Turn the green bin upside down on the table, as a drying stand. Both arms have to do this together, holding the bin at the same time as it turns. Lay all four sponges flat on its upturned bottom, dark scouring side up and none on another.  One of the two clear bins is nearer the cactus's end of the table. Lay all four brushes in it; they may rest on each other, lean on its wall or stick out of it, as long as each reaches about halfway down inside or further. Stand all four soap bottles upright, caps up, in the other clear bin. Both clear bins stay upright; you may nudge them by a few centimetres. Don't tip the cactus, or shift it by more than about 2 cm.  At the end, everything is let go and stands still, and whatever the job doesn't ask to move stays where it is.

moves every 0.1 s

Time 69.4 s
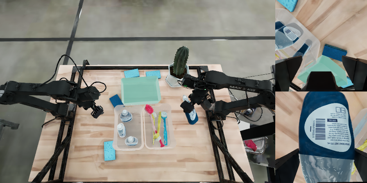C565 R566697315481594472435466432064 L446690314534594499432525569079

R450464476518473522490
R445464477517479523490
R440466479515486523490
R438468481513491523490
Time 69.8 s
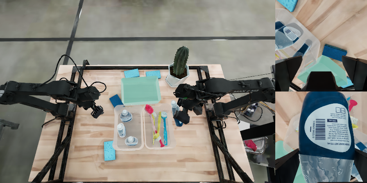C565 R543684306458590485467470410064 L446690314534594499432525569079

R435472484511496522490
R434475486511499521490
R432483488512501519490
R431490489514502516490
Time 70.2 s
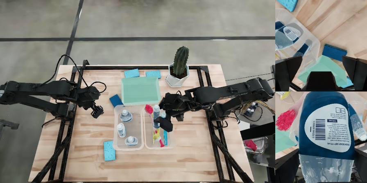C565 R516677301436577498477478405064 L446690314534594499432525569079

R437505491516502511490
R444516493517502507490
R460533496514502503490
R471542498510501502490
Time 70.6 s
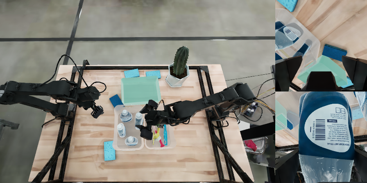C565 R496686298430570514477496403064 L446690314534594499432525569079

R484547499505501501490
R492546499
R497538499
R498532500
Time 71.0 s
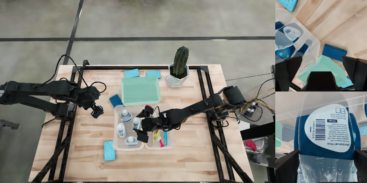C565 R493704298430570516477499403064 L446690314534594499432525569079

R499521500
R499513500
R499505500
hold
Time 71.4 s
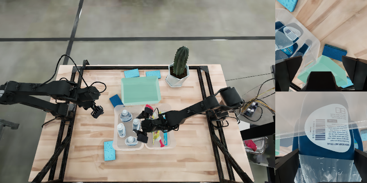C565 R493709298430569516477499403064 L446690314534594499432525569079

hold
hold
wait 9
R501500500501500500516 L503503504497492501500
R501500500501500500516 L506506509494485502500
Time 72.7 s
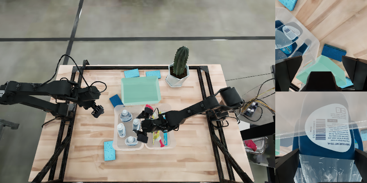C565 R493709298429569517476499403071 L447691315534594500428526565079

R501500500500500500513 L512511518488470503500
L516514525484459505500
R506493499 L518516530483452505491
R510484498499500500500 L518517531483450505491
